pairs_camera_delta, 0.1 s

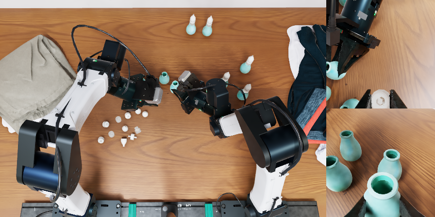R 45 -69 934, -70 -42 58, 65 -71 27, 26. L -25 -21 815, 72 29 63, -18 95 -24, 19. Camera 908, 1 -33 -94

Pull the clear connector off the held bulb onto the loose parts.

R: position x=+8 y=-46 z=+10 rotation rx=+0.9 ry=+0.5 rz=+4.7 grip=-10 | L: position x=-3 y=+32 z=+43 rotation rx=-4.0 ry=-3.4 rz=+1.1 grip=-13
